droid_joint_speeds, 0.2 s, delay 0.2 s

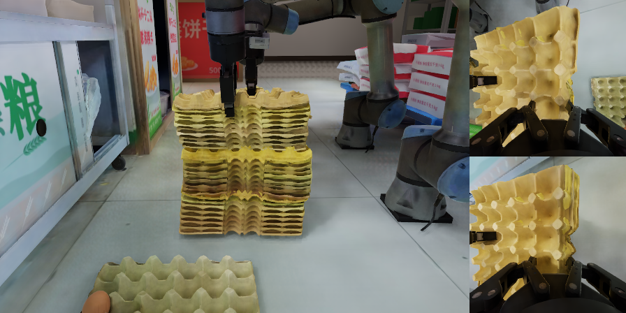R joints 117 -76 87 -113 -67 -150, 454 199 285, -2 43 -90, -1 -90 -43, 70. L joints 93 -87 91 -93 -105 3, 500 396 303, -2 -25 -97, -1 97 -25, 69. Camera 443 1166 453, 6 -94 -33, -100 -6 0

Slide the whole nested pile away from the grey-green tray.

[-0.14, -0.15, 0.17, 0.04, 0.02, -0.15, 0.66, -0.18, -0.07, 0.09, -0.06, 0.00, -0.18, 0.67]
